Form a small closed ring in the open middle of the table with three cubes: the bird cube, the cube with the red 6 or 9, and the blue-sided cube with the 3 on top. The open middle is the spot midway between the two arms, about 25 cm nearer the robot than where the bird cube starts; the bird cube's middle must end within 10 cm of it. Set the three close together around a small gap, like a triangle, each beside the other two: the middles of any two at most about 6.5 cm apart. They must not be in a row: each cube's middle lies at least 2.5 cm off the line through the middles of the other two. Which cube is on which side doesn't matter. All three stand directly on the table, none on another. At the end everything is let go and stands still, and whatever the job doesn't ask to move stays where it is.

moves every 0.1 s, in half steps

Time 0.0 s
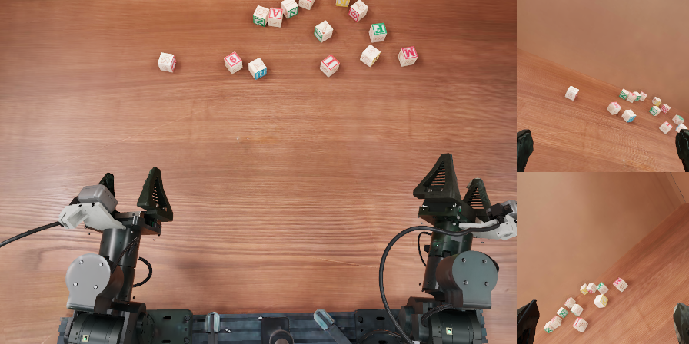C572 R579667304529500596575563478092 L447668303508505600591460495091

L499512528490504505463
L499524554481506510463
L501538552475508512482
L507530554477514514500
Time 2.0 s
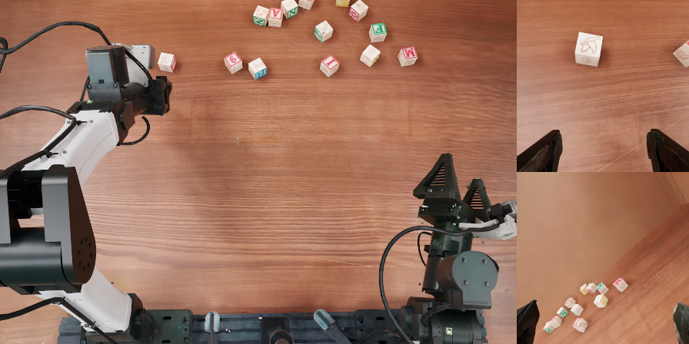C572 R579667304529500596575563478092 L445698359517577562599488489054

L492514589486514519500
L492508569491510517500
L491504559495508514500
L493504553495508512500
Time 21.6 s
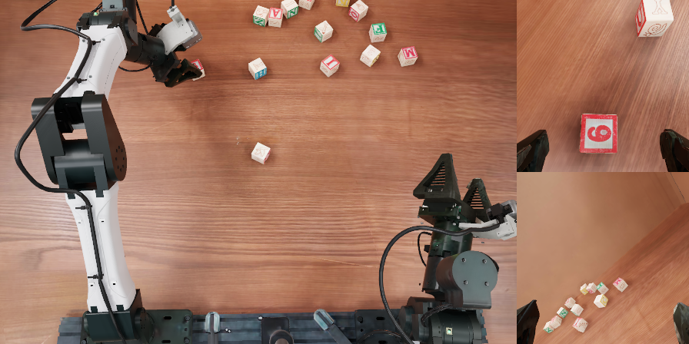C572 R579667304529500596575563478092 L461706377561575525543495410071

L469472487509510491500
L473474486507510493500
L477478486507508493500
L479478490507508493500
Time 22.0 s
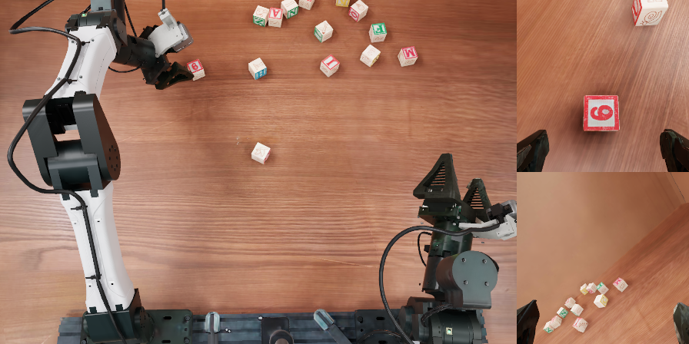C572 R579667304529500596575563478092 L457706376562574524540496408071

L479480490505506491500
L477482488505506491500
L481482492505506493500
L487482493503504494500
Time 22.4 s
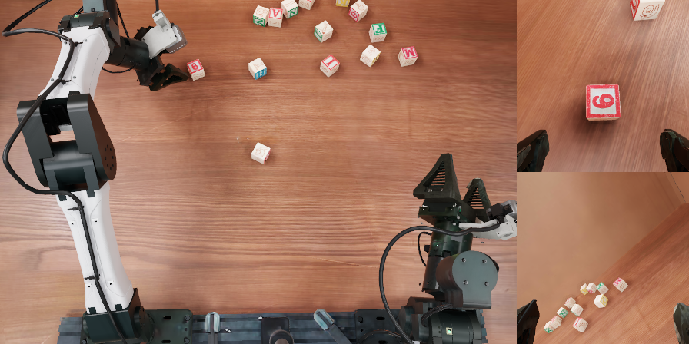C572 R579667304529500596575563478092 L455706375563574524538497408071

L493482495503504494500
L494482497503502494500
L494482497503502494500
L494484497501502494500
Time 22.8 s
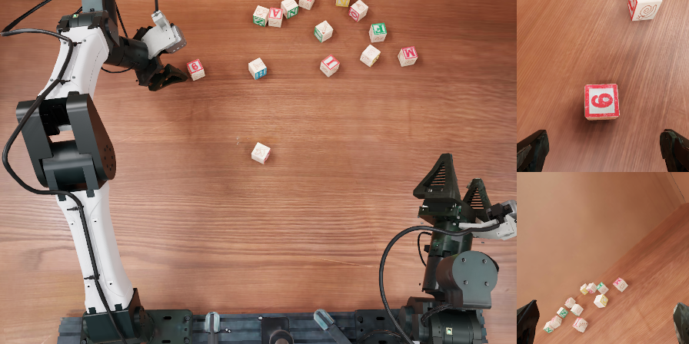C572 R579667304529500596575563478092 L455705374564573523537497407071

L494484497
L496486500
L498492500
L500494500
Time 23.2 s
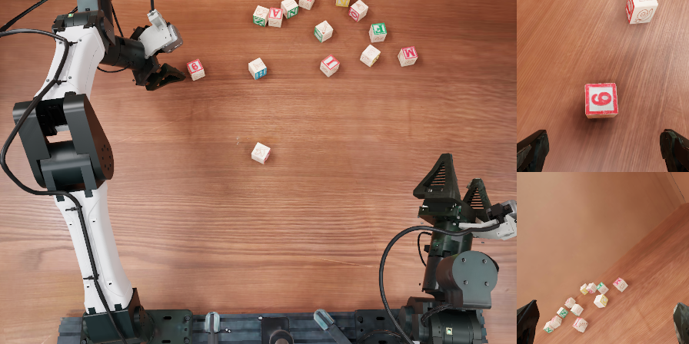C572 R579667304529500596575563478092 L454704374566572523537497407071

L500496500
L500496500
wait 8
L513518507500496500500
L523536512500492500500
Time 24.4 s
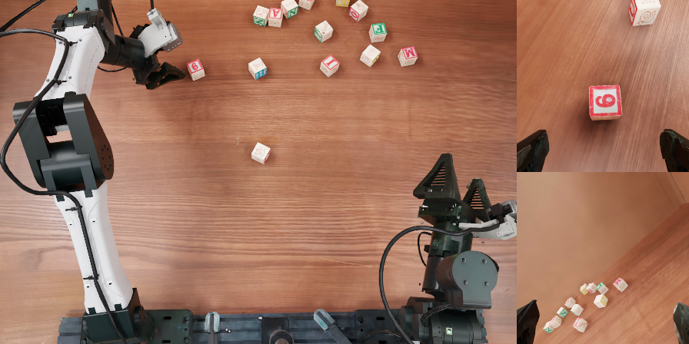C572 R579667304529500596575563478092 L454704376566571527537500407071

L531552509496490500500
L528550494488492499500
L534544493488496501500
L536546495490498501500
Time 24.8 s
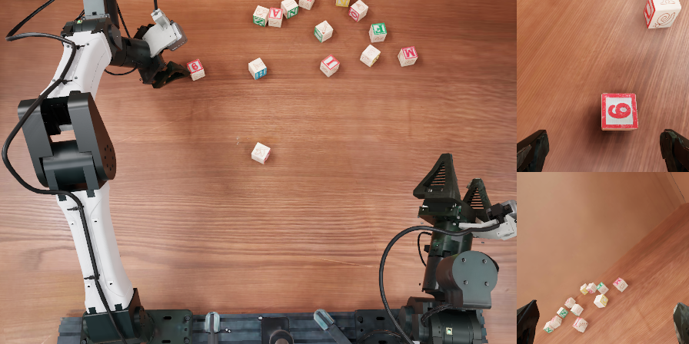C572 R579667304529500596575563478092 L456707379565570530541501409071

L534552493490498501500
L531558489488498501500
L527560488486500501500
L527562488486500501500
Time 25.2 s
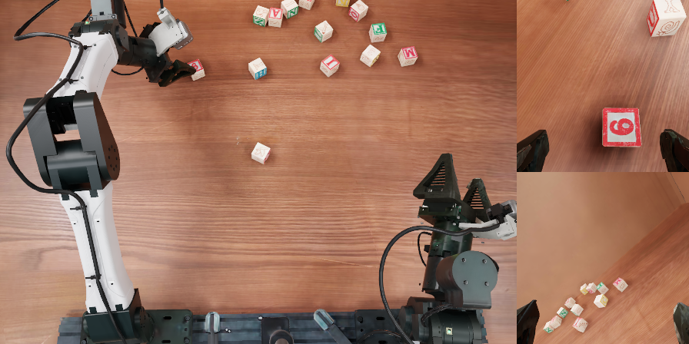C572 R579667304529500596575563478092 L458707380565569531542502409071

L525566490486500503500
L527568490488500503500
L525566490488500503500
L521562486486500501500
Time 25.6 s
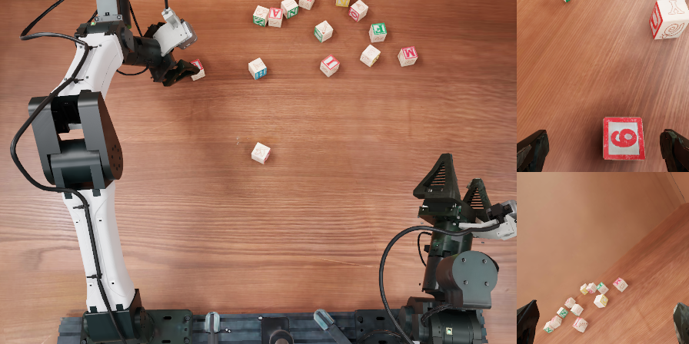C572 R579667304529500596575563478092 L460708381565569532542503409071

L516562482486500501500
L515560483486500501500
L515558483486500501500
L515558483486500501500
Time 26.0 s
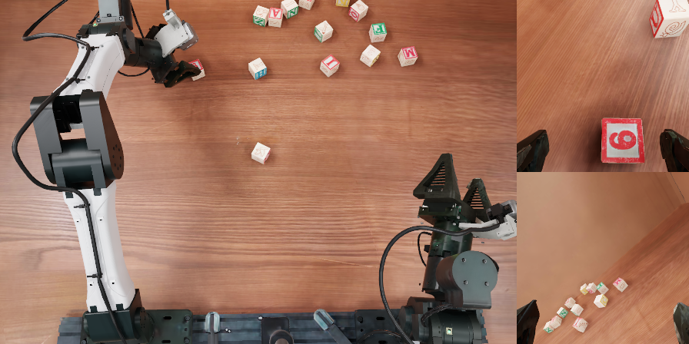C572 R579667304529500596575563478092 L461711380565570531542501409071

L513552485488500503500
L509534489492500503500
L504512496
hold
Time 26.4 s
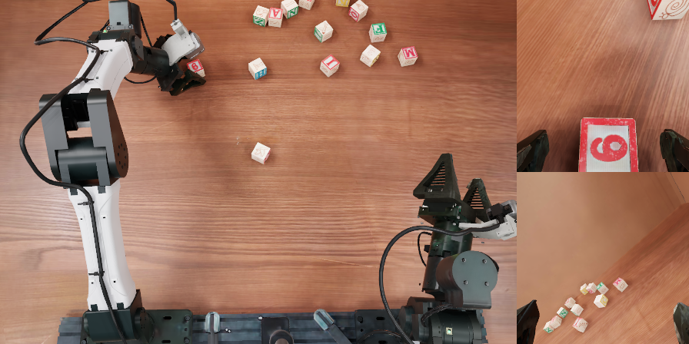C572 R579667304529500596575563478092 L462717378564572527542497409071

L498496500
L498496500
L498494502
L498494502
L498494502
L498494502
L498494502
L498494502
L498494502
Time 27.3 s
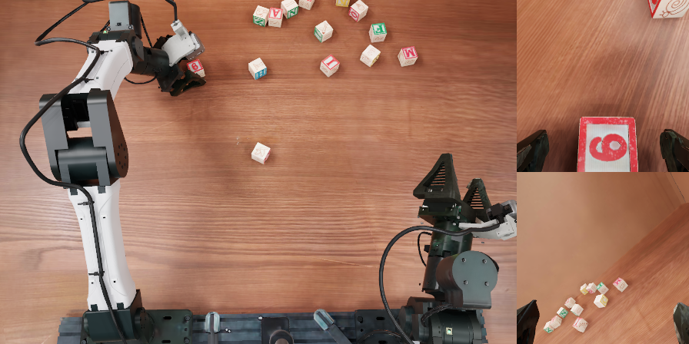C572 R579667304529500596575563478092 L462717378564572527542497409071

L498494502502500500460
L498494502502500500460
L498494502502500500467
L500494502502500500486
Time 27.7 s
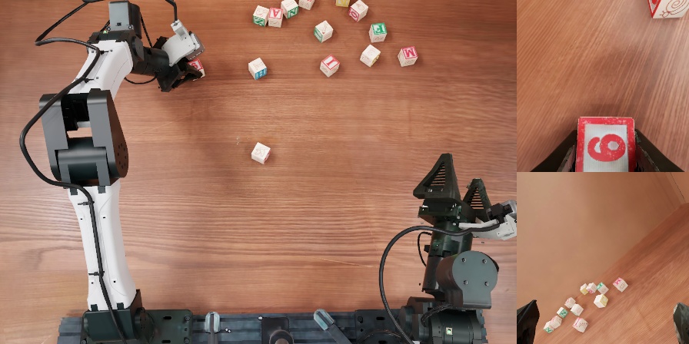C572 R579667304529500596575563478092 L462717378564572527542497409029

L498494502500500500489
L498494502500500500489
L500494502500500500489
L501468516
L505442530
L505404530506504499490
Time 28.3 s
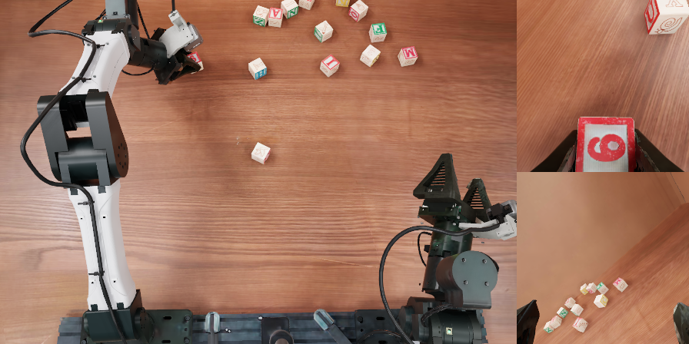C572 R579667304529500596575563478092 L462709380564572527542496409029

L509394509504508500490
L519428468502512500490
L530448451508516499490
L540458428506518497490
